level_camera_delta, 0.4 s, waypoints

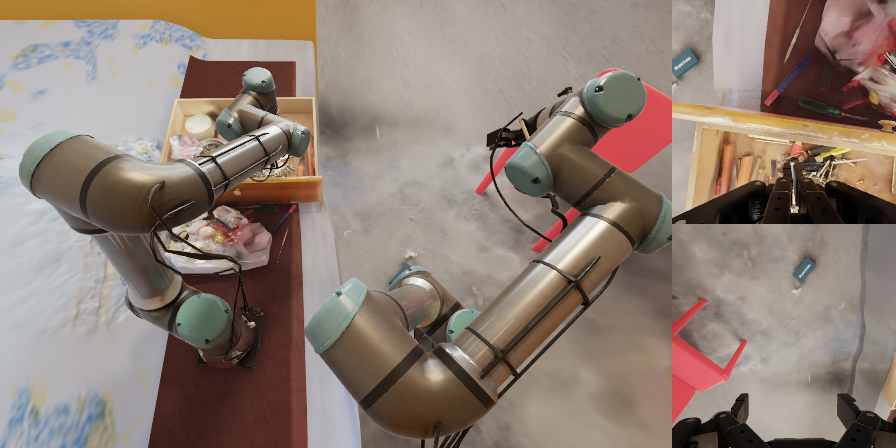R 412 585 551, 5 86 51, -100 3 5, 88. L -176 876 740, 0 100 0, -98 0 -20, 5. Camera 1032, 2 86 51, 100 -2 0

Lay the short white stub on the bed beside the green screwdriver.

L482447386500541500495
